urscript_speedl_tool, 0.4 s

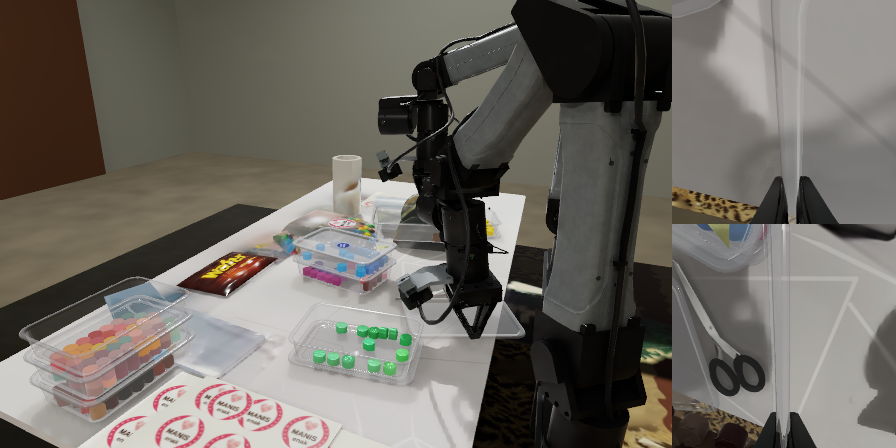R 177 267 842, -2 97 -26, 14 26 96, 5. L 201 376 598, 16 99 -3, 0 3 100, 8. Camera 394, 0 33 94, 100 0 0

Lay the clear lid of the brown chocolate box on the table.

speedl(in_tool([0.000, 0.000, 0.000, 0.00, 0.00, 0.00]), a=5) # right
rq_move(246) # right
speedl(in_tool([-0.011, 0.017, 0.001, -0.02, 0.00, -0.09]), a=5) # left
rq_move(246) # left
